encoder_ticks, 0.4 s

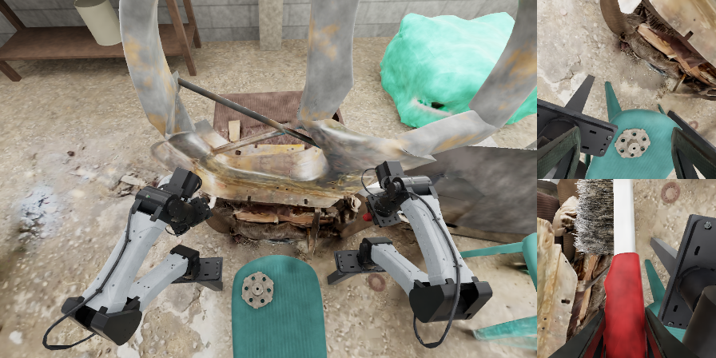R joints 1 49 50 -86 4 81, 115 -320 652, 9 -7 -99, -98 -17 -8, 30. L joints -22 48 56 -85 0 -50, 123 260 680, 21 -8 -97, 44 -88 17, 74. Camera -160 48 1379, 52 -3 -86, -5 -100 0
2057,2611,2620,1074,2092,2967,30,1794,2596,2680,1086,2048,1483,74

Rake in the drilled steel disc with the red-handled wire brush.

2355,2611,2641,1073,2041,3023,0,1794,2596,2680,1086,2048,1483,74
